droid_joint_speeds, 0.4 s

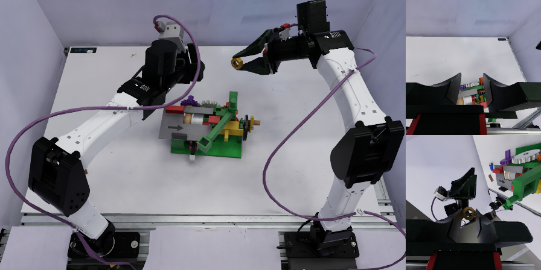R joints 10 106 108 -48 -55 68, 402 -77 343, 25 87 -42, -42 -29 -86, 30. L joints -32 94 80 -6 -9 -22, 449 48 276, 86 -37 -35, -26 -91 31, 52. Camera -155 3 955, 48 2 -88, 0 -100 -2

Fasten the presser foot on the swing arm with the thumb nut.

[0.06, -0.03, -0.07, -0.05, -0.03, -0.48, 1.00, 0.20, 0.21, 0.19, -0.38, 0.03, 0.18, 0.38]
